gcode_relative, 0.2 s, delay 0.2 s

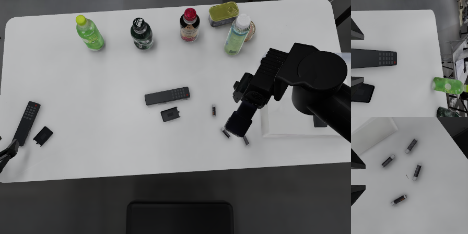R 498 -183 135, 2 -1 -100, 50 86 0, 24. L 386 537 66, 81 -24 -53, -29 -96 0, 54. Camera 304 1 853, 20 2 -98, 1 -100 -2

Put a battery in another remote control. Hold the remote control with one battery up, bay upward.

T1 G91 G1 X-0.1 Y19.2 Z-26.7 A-0.2 B-2.3 C10.1 S22.7
T2 G91 G1 X0.0 Y0.0 Z0.0 A0.0 B0.0 C0.0 S54.4
